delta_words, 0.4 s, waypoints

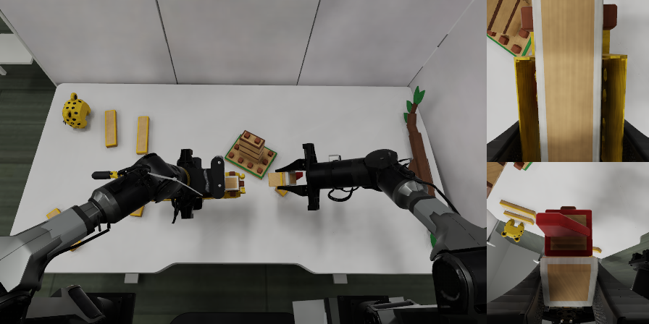R 103 679 282, -80 58 16, 7 35 -93, 31. L -94 688 269, 19 93 30, 4 30 -95, 63. Camera 856, 1 90 43, 100 -2 0

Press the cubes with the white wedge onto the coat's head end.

R left 26 down 1 near 8 tipnear 4 cw 1 tipleft 4 close 31 L right 3 up 12 away 5 tipaway 2 tipright 2 close 40
